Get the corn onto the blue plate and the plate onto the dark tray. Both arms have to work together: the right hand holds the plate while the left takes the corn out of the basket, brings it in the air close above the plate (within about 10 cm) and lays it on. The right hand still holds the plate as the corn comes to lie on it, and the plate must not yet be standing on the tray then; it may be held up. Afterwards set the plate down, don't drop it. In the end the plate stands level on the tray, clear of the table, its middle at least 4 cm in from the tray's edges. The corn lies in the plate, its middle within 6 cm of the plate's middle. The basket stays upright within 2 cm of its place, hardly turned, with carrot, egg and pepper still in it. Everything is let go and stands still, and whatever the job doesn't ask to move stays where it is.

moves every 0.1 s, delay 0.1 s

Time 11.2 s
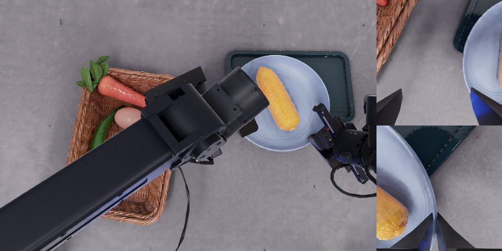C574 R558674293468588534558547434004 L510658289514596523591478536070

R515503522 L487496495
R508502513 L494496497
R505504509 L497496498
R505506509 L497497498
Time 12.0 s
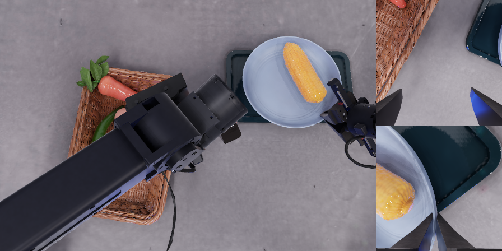C574 R566677303468588534559547434004 L504657288514596524591478536070

R502504505 L499497498
R502504505 L499497499
R502503506 L499497499
R501502504 L500496499
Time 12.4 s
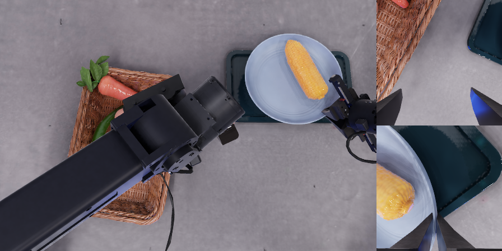C574 R567678306468588534559547434004 L503657287514596524591478536070

L501496499
L501497499
R498501499 L501497499
R498500499 L501497499
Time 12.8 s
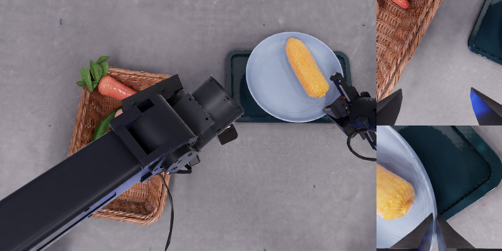C574 R567678306468588534559547434004 L503657287514596524591478536070

L501498500
hold
hold
hold
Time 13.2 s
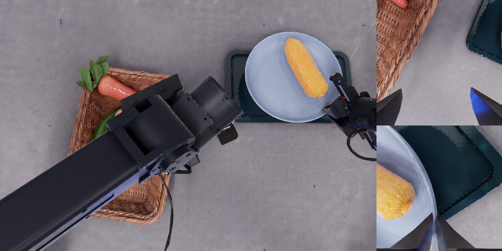C574 R567678306467588534559548435004 L504657287515596524591477536070

R501508498
R503515497
R502515498
R501511501
R500505502502500499517
